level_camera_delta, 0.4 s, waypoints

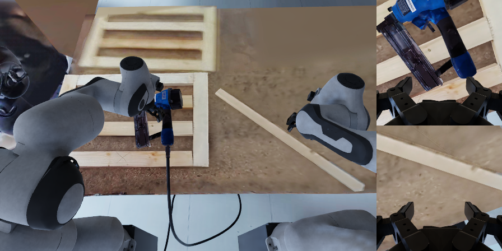R 422 859 420, -2 100 1, 91 2 -41, 80. L -183 875 514, 0 100 2, 92 1 -39, 85. Camera 1069, -2 88 47, 100 2 0

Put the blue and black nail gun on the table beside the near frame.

R522544526500438498500 L559548571498448498500
